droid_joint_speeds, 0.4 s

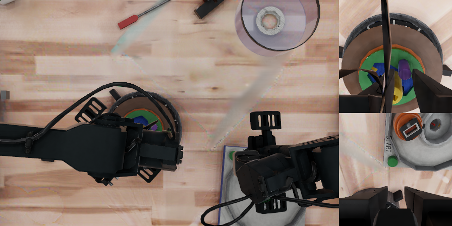R joints 16 83 60 -46 0 14, -89 -152 130, -10 32 -94, -99 -5 9, 21. L joints -7 109 92 -70 -1 124, -44 89 119, 0 -1 -100, 65 76 -1, 18. Camera 4 6 856, 0 0 -100, 1 -100 0

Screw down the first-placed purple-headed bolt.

[0.00, 0.00, 0.00, 0.00, 0.00, 0.00, 0.75, 0.02, 0.00, 0.38, -0.35, 0.02, -1.08, 0.78]
